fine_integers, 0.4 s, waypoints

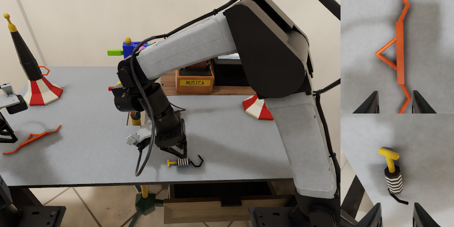R 173 -57 42, -11 -42 -90, 99 0 -12, 31. L 218 410 42, 28 -22 -93, -72 -70 -5, 33. Camera -166 -14 465, 75 -2 -66, -1 -100 3
17252,-5697,4165,20007,20497,-5729,3104,21763,40958,4213,27559,-11787,5364,3270

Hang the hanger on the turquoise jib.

17108,-5888,2403,19416,22206,-7301,3088,21829,40267,985,27562,-11487,4676,3330
